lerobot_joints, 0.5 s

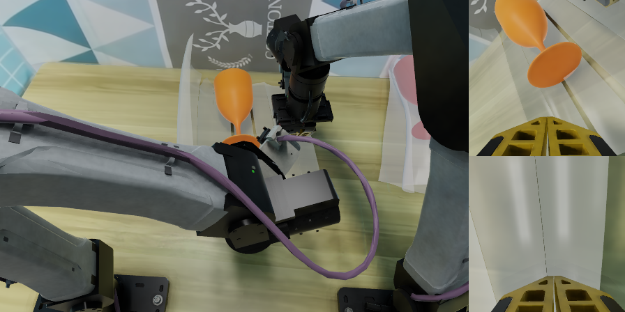R joints 26 112 72 -47 2 19, 329 -78 16, 8 0 -100, 12 -99 1, 0. L joints -74 85 44 -41 -54 -33, 195 33 95, 80 15 -58, -30 -74 -61, 0. Camera -84 3 551, 55 6 -83, 6 -100 -3
{"right_j1.pos": 25.9, "right_j2.pos": 111.7, "right_j3.pos": 72.4, "right_j4.pos": -46.5, "right_j5.pos": 2.1, "right_j6.pos": 18.8, "right_grip.pos": 0, "left_j1.pos": -74.4, "left_j2.pos": 84.7, "left_j3.pos": 43.9, "left_j4.pos": -41.4, "left_j5.pos": -54.2, "left_j6.pos": -32.8, "left_grip.pos": 0}

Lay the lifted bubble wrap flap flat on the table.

{"right_j1.pos": 25.6, "right_j2.pos": 111.5, "right_j3.pos": 71.5, "right_j4.pos": -46.4, "right_j5.pos": 1.7, "right_j6.pos": 17.8, "right_grip.pos": 0, "left_j1.pos": -62.5, "left_j2.pos": 79.5, "left_j3.pos": 50.4, "left_j4.pos": -49.8, "left_j5.pos": -35.6, "left_j6.pos": -40.8, "left_grip.pos": 1}
